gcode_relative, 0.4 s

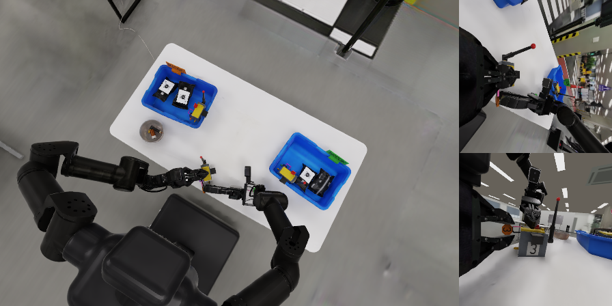R 259 28 63, -39 91 -13, 20 -5 -98, 30. L 311 65 91, 59 -61 -54, -72 -70 0, 0. Camera 292 -82 1152, 15 9 -98, 52 -85 0

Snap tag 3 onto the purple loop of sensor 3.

T1 G91 G1 X0.2 Y0.1 Z-3.8 A2.9 B-3.1 C-0.1 S41.9
